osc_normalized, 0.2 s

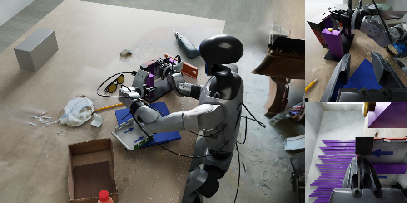R 354 -291 151, 77 -64 0, 0 0 -100, 5. L 302 -79 155, -26 -89 -37, -96 25 9, 36. Camera -112 938 1047, 28 -70 -66, -93 -38 0

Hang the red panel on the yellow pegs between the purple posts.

[-0.011, -0.004, -0.012, -0.001, -0.011, 0.012, 1.00, 0.000, 0.000, 0.000, 0.000, 0.000, 0.000, 0.12]
